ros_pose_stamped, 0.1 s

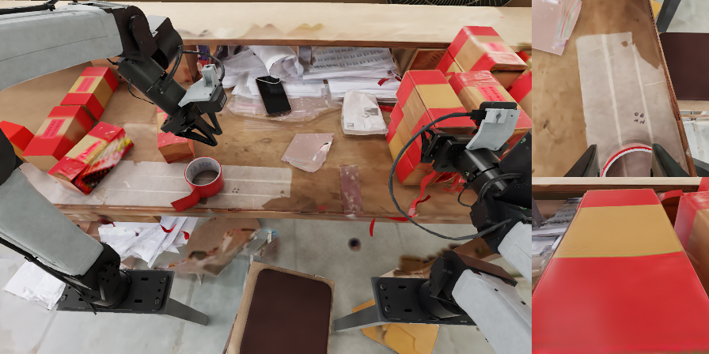R 292 -349 173, 97 3 -22, 3 -100 -1, 78. L 278 126 170, -12 -60 -79, -99 17 2, 30. Camera -82 1 553, 56 3 -83, 3 -100 -1
right_pose: {position: {x: 0.2924, y: -0.3492, z: 0.1732}, orientation: {x: -0.781, y: -0.007, z: -0.624, w: 0.014}}
right_gripper: {position: 0.0782}
left_pose: {position: {x: 0.2776, y: 0.1262, z: 0.1695}, orientation: {x: 0.612, y: -0.721, z: 0.204, w: 0.253}}
left_gripper: {position: 0.0299}

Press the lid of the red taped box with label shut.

right_pose: {position: {x: 0.2915, y: -0.3481, z: 0.1712}, orientation: {x: -0.782, y: -0.013, z: -0.623, w: 0.014}}
right_gripper: {position: 0.0913}
left_pose: {position: {x: 0.2775, y: 0.1261, z: 0.1696}, orientation: {x: 0.612, y: -0.721, z: 0.204, w: 0.253}}
left_gripper: {position: 0.0302}
